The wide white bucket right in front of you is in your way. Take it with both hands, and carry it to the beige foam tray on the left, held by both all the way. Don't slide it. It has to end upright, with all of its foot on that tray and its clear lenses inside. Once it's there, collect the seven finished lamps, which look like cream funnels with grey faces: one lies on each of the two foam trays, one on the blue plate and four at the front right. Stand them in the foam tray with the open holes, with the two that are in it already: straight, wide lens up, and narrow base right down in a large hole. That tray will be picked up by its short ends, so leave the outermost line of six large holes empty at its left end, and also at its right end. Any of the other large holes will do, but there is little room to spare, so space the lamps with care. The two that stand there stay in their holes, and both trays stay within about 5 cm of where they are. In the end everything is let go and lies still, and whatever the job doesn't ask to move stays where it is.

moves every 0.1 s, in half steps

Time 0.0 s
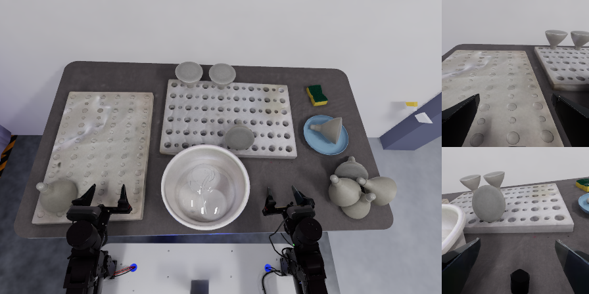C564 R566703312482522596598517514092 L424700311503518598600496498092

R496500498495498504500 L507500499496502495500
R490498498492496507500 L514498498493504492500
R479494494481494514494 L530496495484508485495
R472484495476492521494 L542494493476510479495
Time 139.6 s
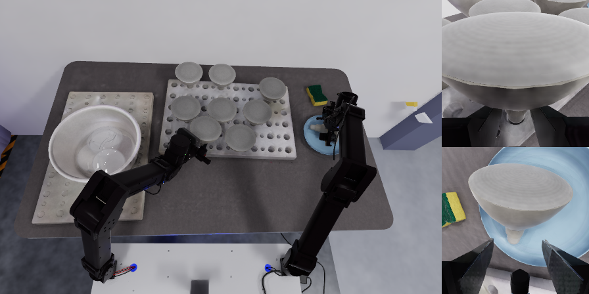C564 R621716379515592536486538409058 L499717361553550569579500439033

R507554529498520494493 L498520501
R507552529500518494492 L500516503
R510542523500514494494 L500512503
R510526520502508496495 L498514501505500496490
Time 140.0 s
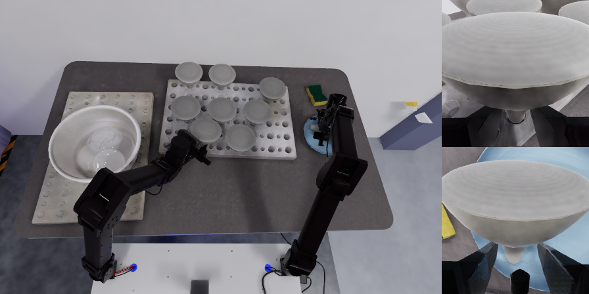C564 R623726383522592532478537410048 L499719361553548570579500439033

R506522516 L497516500506500495490
R502512509 L496512498513500491490
R500504506 L496506498521500484490
R498498504503500500460 L496504498519500486490
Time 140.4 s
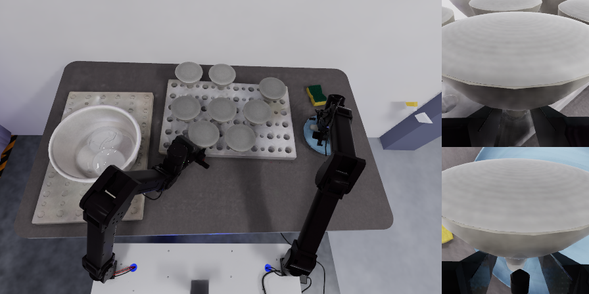C564 R623729384522592533478537410040 L499722361556538574580501440033

R500498503502500499460 L497500500514500488490
R498484501502500499467 L498496501508500493490
R499470498502500499469 L498496501
R499452498502500499469
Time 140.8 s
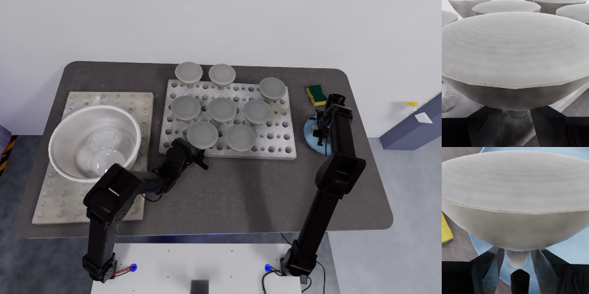C564 R623727384522592532478537410032 L498722361557533576580501440033

R500442503503500500469
R500446503
R498460501
R499474498
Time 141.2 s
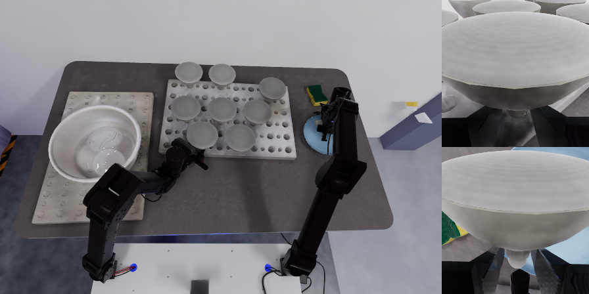C564 R623718384522592533478538410032 L498722361557533575580500440033

R497482500
R499484498
R498482501
R498482501
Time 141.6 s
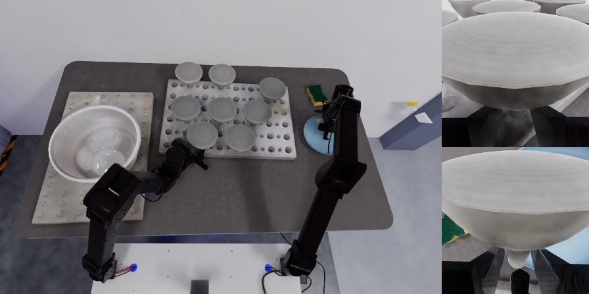C564 R623715384522592533477538410032 L498722361557533575580500440033

R498482501
R498486501
R498492501
hold
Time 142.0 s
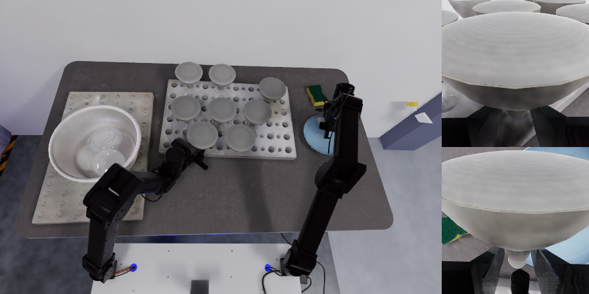C564 R623713384522592533477537410032 L498722361557533575580500440033

hold
hold
R498496501
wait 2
R497498500502496496490 L500500500500500500522
R496498498502492493490 L500500500500500500522
R491492502505482485490 L500500500500500500518
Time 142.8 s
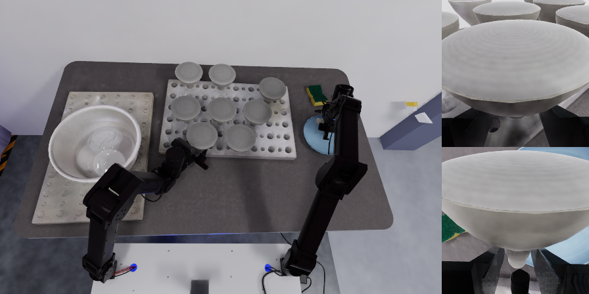C564 R622714383522592534480538410032 L498722361557532576580500440053

R487490503507472478490
R486488505507466472490 L492500491
R484488506509464471490 L487498482
R486488505509464471490 L481492472
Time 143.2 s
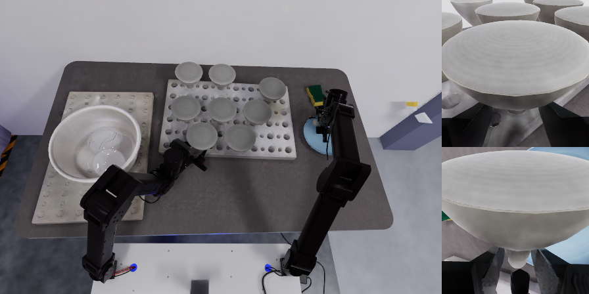C564 R619714383526587542505543410032 L497721359557532576580500440054

R487486506509464471490 L477488467
R487486506509466471490 L470482460
R486486505509466471490 L465480454
R484486503509464471490 L463474452497498497500
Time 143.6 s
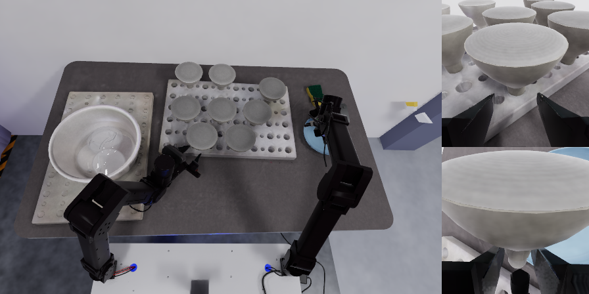C564 R615713382528581552531543415032 L490717351557532576580500440054

R483484505509464471490 L461470452495494494500
R480484504510464470490 L458468455491490492500
R476484503512464471490 L455468455488488492500
R486484505508476482490 L471484473490492495500
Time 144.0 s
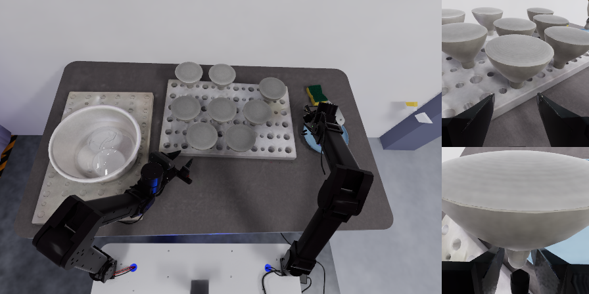C564 R612712382528574561554540426032 L483708342555531577582493444054

R483484505508476482490 L471484473489490494500
R476486497508470479490 L461476462485488492500
R477488499508476482490 L469478474489490494500
R473484500508474482490 L468484472488488495500
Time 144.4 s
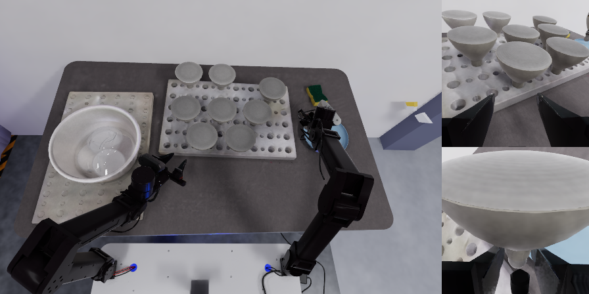C564 R609712380527570566568535436032 L478703337552532579585485449054

R468486494510470478490 L459480462483486493500
R472486495510476484490 L469480474489490494500
R468484494510476484490 L468484472489490494500
R457484484511470479490 L460478461485486492500
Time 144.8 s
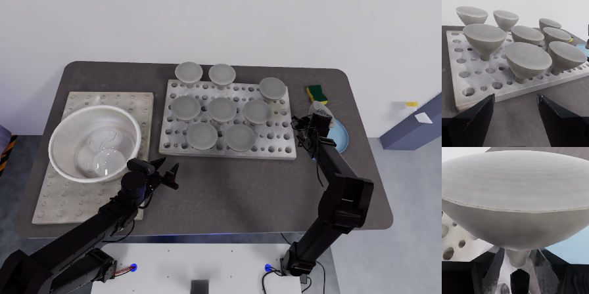C564 R603711377523566572580529448032 L471696331549533580587477456054

R462486490510476484490 L469480471489488494500
R457486484511476485490 L469486474488490495500
R447486472511474482490 L464480468486488493500
R446486475510474484490 L469476471489490494500
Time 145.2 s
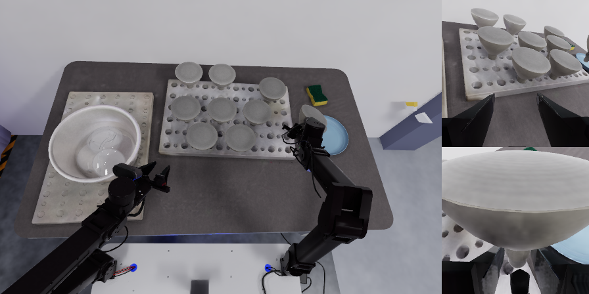C564 R595711372518562577590522461032 L466690325546535582588470464054

R446486475510476484490 L471480473489490494500
R444486467510476484490 L468478470489488494500
R440488465510476484490 L466472471489488494500
R440486465511476482490 L466474471489488494500
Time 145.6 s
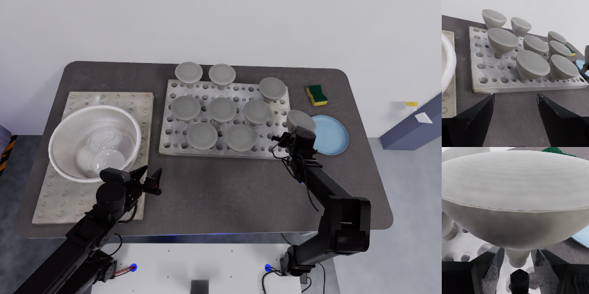C564 R584711365512558580596514476032 L460685320542537583588463471054

R440486462511476482490 L466476471489490494500
R443488465510476484490 L469478471489490494500
R466486482509486489490 L483488480492494497500
R472496493508488491490 L485492483493496498500
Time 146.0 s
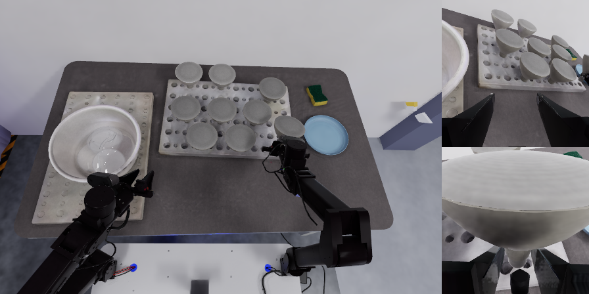C564 R575711360506556583599507488032 L456681316539539583588458478054

R471504494508488491490 L483488483495494497500
R468508494508486491490 L483484483496494495500
R475506496509488492490 L485488486496496498500
R482500497509490495490 L489492488
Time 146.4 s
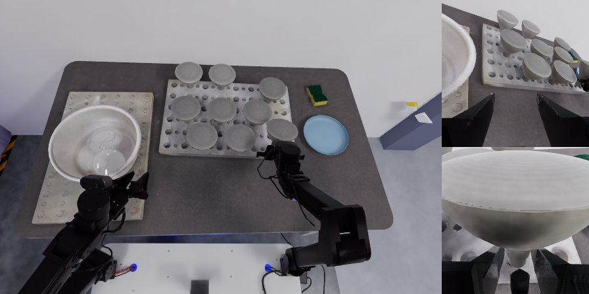C564 R570714358503554584600502496032 L453679313537540584588456482054

R488498505507494496490 L494492490497498500500
R492500509506496498490 L492492491
R496504511 L492492491497498497500
R498500513506498500490 L492492491
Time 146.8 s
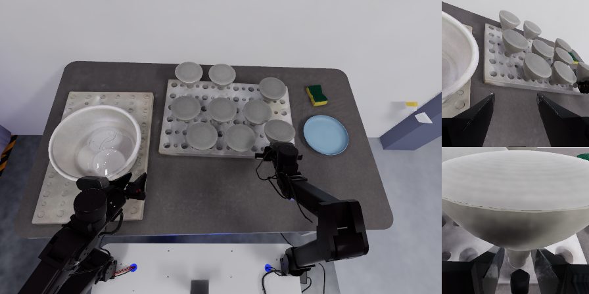C564 R569717359502554584600500497032 L451677312536541584588455484054

R498498515507498502490 L494492490
R498494513508498501490 L496494493499498498500
R497490508507496502490 L498496494
R497486505506496500490 L499498496
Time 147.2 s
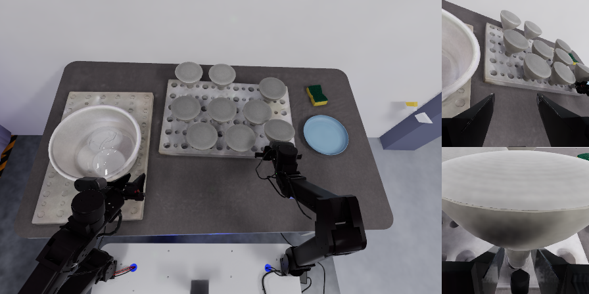C564 R570718360503554584600500497032 L451677312536541583587454485054

R495488504506498500490 L499498496
R494488502506498500490 L500498497
R494490502506498500490
R497492503
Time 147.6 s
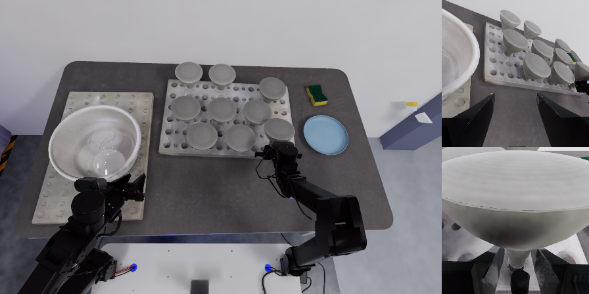C564 R569716361502552585600500497032 L451677311537541583587454485054

R497496500
hold
hold
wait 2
R500510500
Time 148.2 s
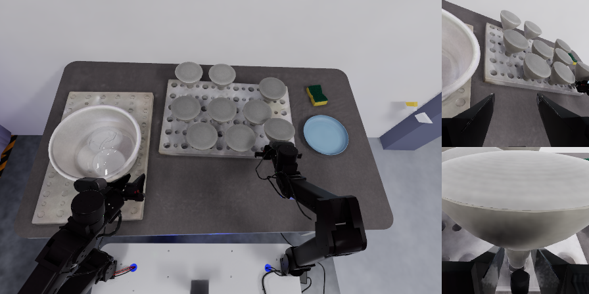C564 R569716361502551586600500498032 L451677311536541583587454485054

R500520500
R500524500
R500522500
R501518502
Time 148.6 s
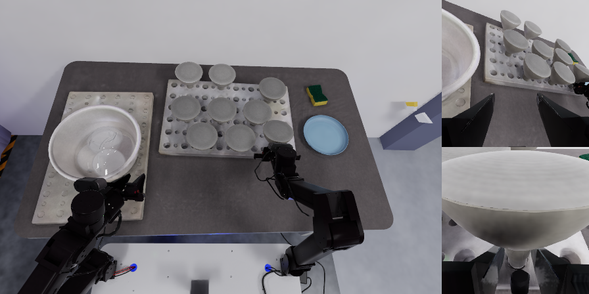C564 R569720360502552586600500498032 L451677311536541583587454485054

R500518503503500500490
R500510503
R501508502506500500490
R501506502511500501490
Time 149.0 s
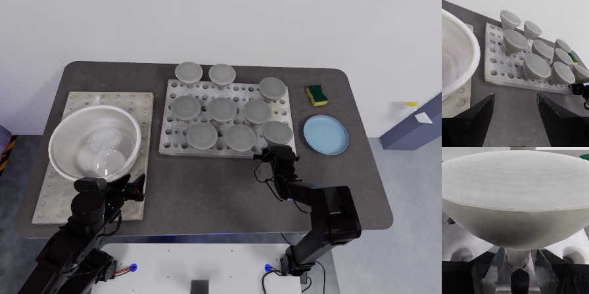C564 R569722361502549587600500498032 L451677311536541583587454485054

R502508496521500500490
R502506496530500501490
R502498499528500499490
R500494500521500500490
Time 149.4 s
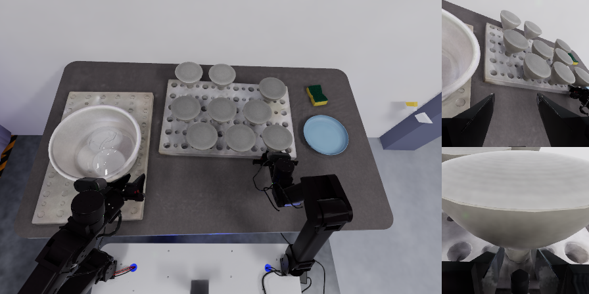C564 R569724360501535594600501499032 L451677311536541583587454485054

R500494503513500499490
R500498500
hold
hold
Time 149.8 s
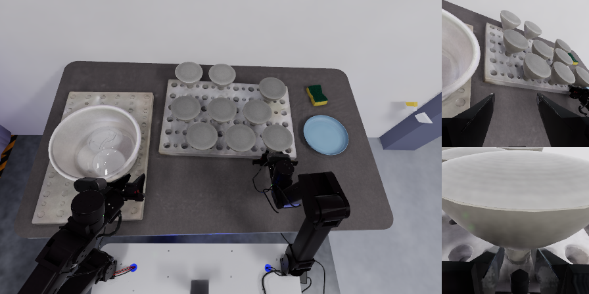C564 R569723360501532595600501499032 L451677311536541583587454485054

hold
hold
R503500500500500500523
R503500500500500500523
R502502499500500500519
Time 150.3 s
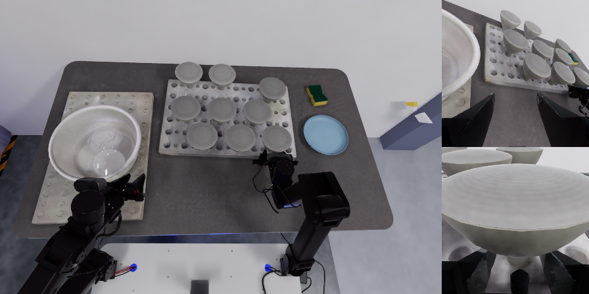C564 R569722360501530595600501499052 L451677311536541583587454485054

R502506499
R500508497
R500508497
R500506497
